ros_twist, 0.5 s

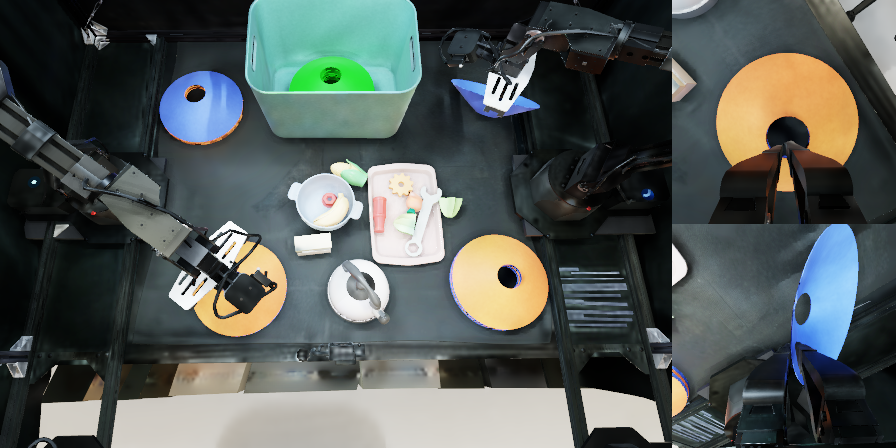R 145 -305 144, 13 -10 -99, 88 -44 16, 2. L -185 205 83, -8 -12 -99, -81 58 0, 0. Camera -318 18 814, 31 -1 -95, -1 -100 1

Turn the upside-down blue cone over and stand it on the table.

right_twist: {linear: {x: 0.008, y: 0.022, z: 0.044}, angular: {x: 0.19, y: 0.22, z: -0.64}}
right_gripper: {position: 0.000}
left_twist: {linear: {x: 0.000, y: 0.000, z: 0.000}, angular: {x: 0.00, y: 0.00, z: 0.00}}
left_gripper: {position: 0.000}
